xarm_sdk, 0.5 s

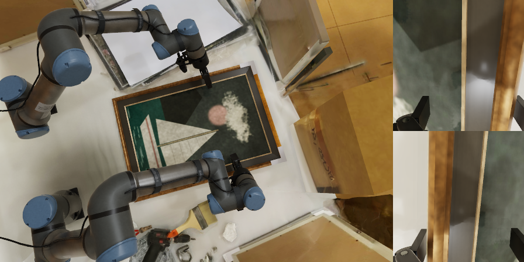R 766 -317 31, 6 46 -88, -3 89 46, 86. L 781 88 29, 14 -47 -87, 7 88 -47, 86. Camera 573 -352 1315, 6 18 -98, 95 -32 0
right.set_servo_cartesian([766.5, -317.2, 30.5, 152.4, 3.7, -179.9])
right.set_gripper_position(832)
left.set_servo_cartesian([781.0, 88.2, 29.3, -151.6, 9.0, -179.5])
left.set_gripper_position(830)

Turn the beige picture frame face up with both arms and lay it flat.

right.set_servo_cartesian([769.5, -326.0, 33.9, 153.3, 1.3, -183.3])
right.set_gripper_position(829)
left.set_servo_cartesian([781.1, 97.2, 31.9, -152.4, 8.1, -179.6])
left.set_gripper_position(829)
